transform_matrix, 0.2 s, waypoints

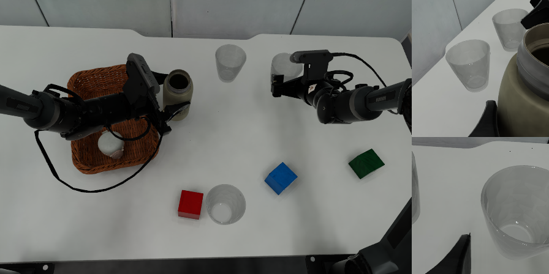R 473 -284 97, 82 8 -56, 10 -99 0, 99. L 381 16 153, 51 -81 -30, -86 -48 -18, 66. Camera -18 3 701, 46 -8 -88, -3 -100 7
right matrix: 0.560 0.103 0.822 0.473 0.061 -0.995 0.083 -0.284 0.826 0.004 -0.563 0.097; gripper: 0.099
left matrix: 0.000 -0.862 0.507 0.381 -0.351 -0.475 -0.807 0.016 0.936 -0.178 -0.302 0.153; gripper: 0.066

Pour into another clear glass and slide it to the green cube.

right matrix: 0.563 0.103 0.820 0.496 0.061 -0.995 0.083 -0.281 0.824 0.003 -0.566 0.079; gripper: 0.100
left matrix: -0.003 -0.862 0.507 0.381 -0.351 -0.474 -0.807 0.016 0.936 -0.180 -0.301 0.153; gripper: 0.025
